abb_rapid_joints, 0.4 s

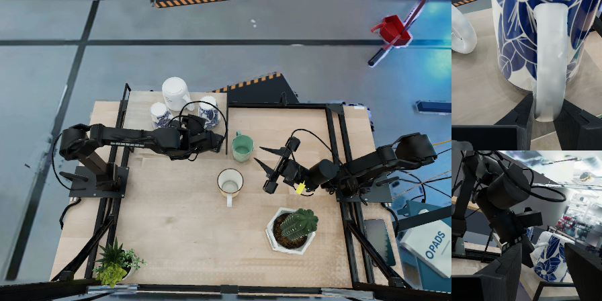R joints 10 78 24 69 33 -29, 31 -85 279, 40 89 20, 82 -45 36, 34. L joints 7 92 70 -38 -44 -52, 165 106 181, 73 -25 -63, -33 -94 -1, 13. Camera -288 16 1037, 40 0 -92, 2 -100 0
T_ROB_R: MoveAbsJ [10.0,78.1,24.0,68.6,33.5,-29.0], vmax, fine, tool0;
T_ROB_R: g_MoveTo 33.7;
T_ROB_L: MoveAbsJ [7.4,92.4,69.8,-38.4,-44.2,-52.0], vmax, fine, tool0;
T_ROB_L: g_MoveTo 13.4;

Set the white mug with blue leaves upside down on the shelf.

T_ROB_R: g_MoveTo 34.3;
T_ROB_L: MoveAbsJ [7.4,92.7,68.2,-36.6,-44.3,-52.0], vmax, fine, tool0;
T_ROB_L: g_MoveTo 0.3;
